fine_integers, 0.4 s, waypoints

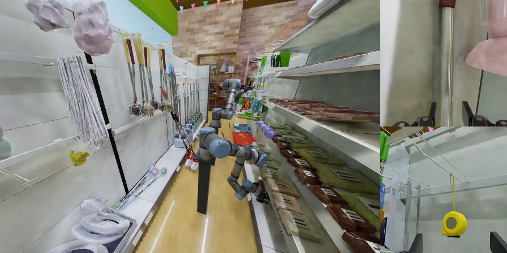R -461 -907 1042, -79 -46 40, -50 87 0, 79. L -595 204 49, -75 -13 -65, -63 -15 76, 34. Camera -112 1117 1093, 29 -89 -37, -95 -31 0
-46142,-90668,104198,3040,-11297,4590,7890,-59462,20356,4914,18602,-15031,-7353,3376

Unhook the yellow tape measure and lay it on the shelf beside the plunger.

-46253,-91681,104179,3081,-11239,4622,7843,-45158,15642,10084,18566,-15013,-7365,3375
